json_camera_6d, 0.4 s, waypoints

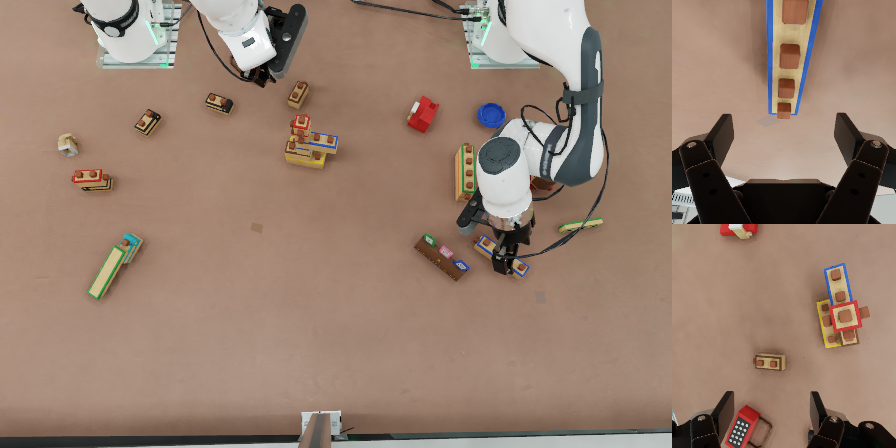R -121 -328 918, 20 6 98, -39 92 2, 65. L 411 76 1015, 39 55 74, 57 -77 27, 80. Camera 1050, 2 -32 -95
{"right": {"position": [-0.121, -0.328, 0.918], "rotation": [0.899, 0.386, -0.207, -0.390, 0.920, 0.020], "gripper": 0.065}, "left": {"position": [0.411, 0.076, 1.015], "rotation": [-0.721, -0.314, 0.618, 0.572, -0.773, 0.275], "gripper": 0.080}}

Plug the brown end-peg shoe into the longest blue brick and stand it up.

{"right": {"position": [-0.118, -0.333, 0.943], "rotation": [0.979, 0.019, -0.202, -0.015, 1.000, 0.022], "gripper": 0.065}, "left": {"position": [0.413, 0.080, 1.020], "rotation": [-0.717, -0.317, 0.621, 0.575, -0.772, 0.270], "gripper": 0.080}}
